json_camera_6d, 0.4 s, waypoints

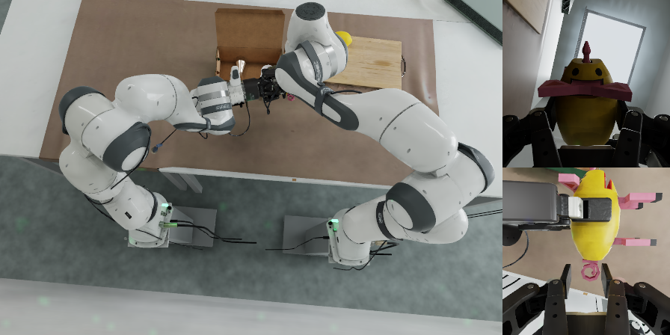R 130 -249 1047, -3 34 94, 98 -19 9, 40. L 133 -301 1098, 98 -21 6, -5 -49 -87, 59. Camera 1182, 1 -26 -97
{"right": {"position": [0.130, -0.249, 1.047], "rotation": [-0.208, -0.923, 0.323, 0.978, -0.188, 0.094], "gripper": 0.040}, "left": {"position": [0.133, -0.301, 1.098], "rotation": [-0.206, -0.845, 0.494, -0.055, -0.494, -0.868], "gripper": 0.059}}

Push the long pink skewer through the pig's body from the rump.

{"right": {"position": [0.119, -0.182, 1.061], "rotation": [-0.402, -0.900, 0.168, 0.912, -0.377, 0.161], "gripper": 0.039}, "left": {"position": [0.109, -0.296, 1.103], "rotation": [-0.263, -0.828, 0.495, 0.064, -0.527, -0.847], "gripper": 0.019}}
